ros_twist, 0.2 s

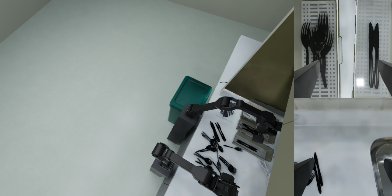R 353 -229 282, 78 -1 -63, -1 -100 0, 85. L 469 277 123, 34 1 -94, 3 -100 0, 70. Camera -63 -363 1263, -23 37 -90, 85 52 0

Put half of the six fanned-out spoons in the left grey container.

right_twist: {linear: {x: 0.000, y: 0.000, z: 0.000}, angular: {x: 0.00, y: 0.00, z: 0.00}}
right_gripper: {position: 0.085}
left_twist: {linear: {x: -0.219, y: -0.130, z: -0.031}, angular: {x: 0.02, y: 0.09, z: -0.18}}
left_gripper: {position: 0.038}
